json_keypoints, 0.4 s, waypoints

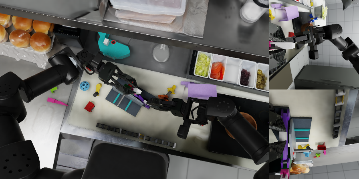R 345 -35 102, 2 87 -49, 15 48 87, 22. L 367 38 205, -29 -94 -19, -95 30 0, 15. Camera 153 -9 1110, 23 6 -97, 23 -97 0
{"right": {"points": [342.9, -140.2, 160.4, 342.2, -45.2, 84.1, 348.6, -25.3, 120.3]}, "left": {"points": [402.1, 150.6, 228.1, 350.0, 43.5, 204.8, 383.5, 33.0, 204.8]}}

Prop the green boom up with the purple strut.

{"right": {"points": [342.7, -140.2, 160.2, 342.8, -42.2, 89.4, 347.3, -28.4, 114.6]}, "left": {"points": [399.2, 141.8, 232.2, 354.5, 34.4, 201.1, 373.5, 28.4, 201.1]}}
